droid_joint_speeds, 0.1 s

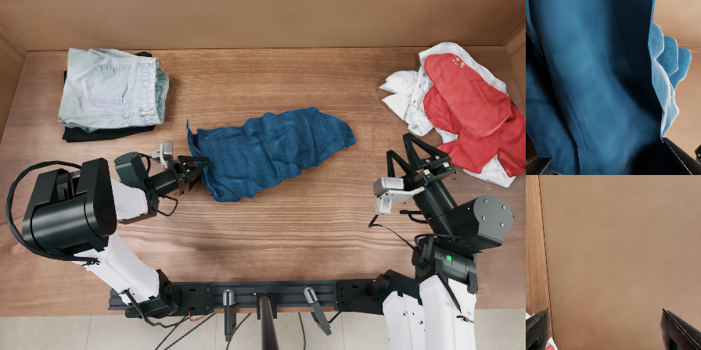R joints -22 40 17 19 -44 -88, 286 -248 267, 94 35 -5, 8 -7 99, 65. L joints 14 116 29 43 69 -46, 335 179 54, 49 -83 -24, 10 -23 97, 54. Camera 62 27 790, 31 -1 -95, -2 -100 0

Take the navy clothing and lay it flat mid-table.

[0.00, 0.03, 0.01, 0.03, 0.00, 0.00, 0.30, -0.01, -0.01, 0.01, 0.00, 0.00, -0.01, 0.85]
